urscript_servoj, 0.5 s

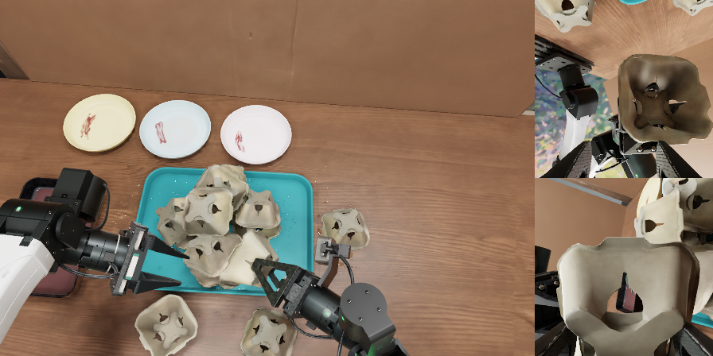R joints 30 43 18 11 -27 65, 219 -40 224, 53 82 -22, 17 -35 -92, 59. L joints -2 75 61 -75 60 -69, 202 98 242, -3 -87 -50, 92 -22 33, 39. Camera 51 -42 847, 47 2 -88, 7 -100 2
servoj([0.5222, 0.7581, 0.3198, 0.1938, -0.4700, 1.1289]) # right
rq_move(96) # right
servoj([-0.0361, 1.3054, 1.0708, -1.3155, 1.0423, -1.1972]) # left
rq_move(149) # left

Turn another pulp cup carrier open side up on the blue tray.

servoj([0.6509, 0.7861, 0.2637, 0.4129, -0.3102, 1.2476]) # right
rq_move(205) # right
servoj([-0.1034, 1.2745, 1.0508, -1.1905, 1.0608, -1.4736]) # left
rq_move(152) # left
